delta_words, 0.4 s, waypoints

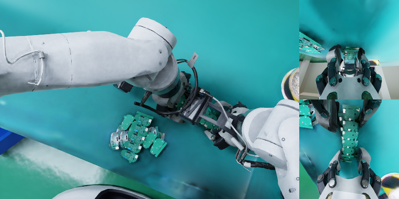R 143 909 118, -34 92 20, 51 0 86, 48. L 71 909 159, 32 93 -19, 51 0 86, 48. Camera 921, 0 98 18, 100 0 0

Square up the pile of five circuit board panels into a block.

R right 1 cw 1 close 18 L left 1 down 1 near 1 close 16
